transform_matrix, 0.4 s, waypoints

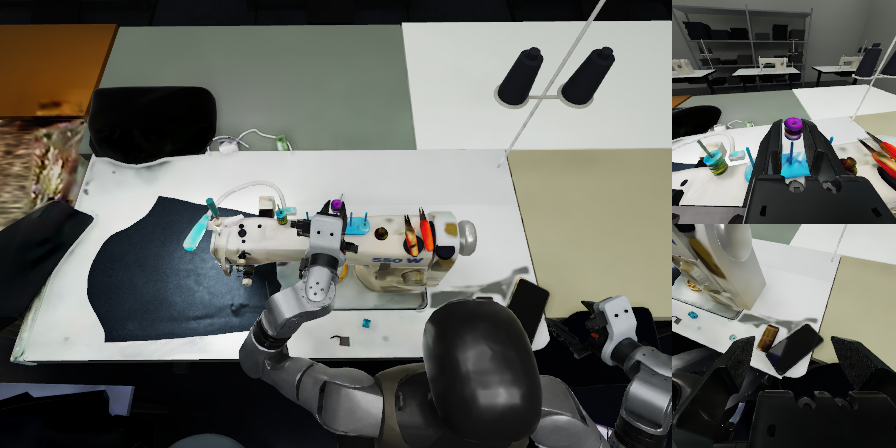R 162 -278 184, 72 32 -61, 37 -93 -5, 82. L 323 159 316, 98 -17 -10, -17 -99 0, 19. Camera -24 157 937, 45 0 -90, 0 -100 0
right matrix: 0.581 0.372 0.724 0.162 0.192 -0.927 0.323 -0.278 0.791 -0.049 -0.610 0.184; gripper: 0.082
left matrix: 0.095 -0.168 0.981 0.323 -0.018 -0.986 -0.167 0.159 0.995 -0.002 -0.097 0.316; gripper: 0.019

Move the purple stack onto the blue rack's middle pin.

left matrix: 0.093 -0.168 0.981 0.323 -0.017 -0.986 -0.167 0.159 0.996 -0.002 -0.094 0.304; gripper: 0.007
